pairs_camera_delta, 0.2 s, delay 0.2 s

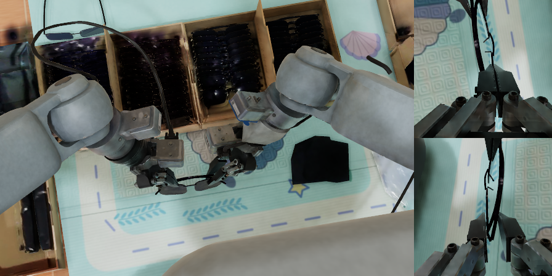R 7 78 1065, -51 57 65, -32 -82 48, 14. L -59 86 1047, 43 43 80, 1 88 -48, 2. Camera 1171, 0 -21 -98

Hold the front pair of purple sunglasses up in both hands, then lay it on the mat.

R: position x=+1 y=+21 z=+50 rotation rx=-0.1 ry=+0.1 rz=+0.0 grip=-7 | L: position x=+1 y=+21 z=+50 rotation rx=-0.4 ry=-0.2 rz=+0.0 grip=-2
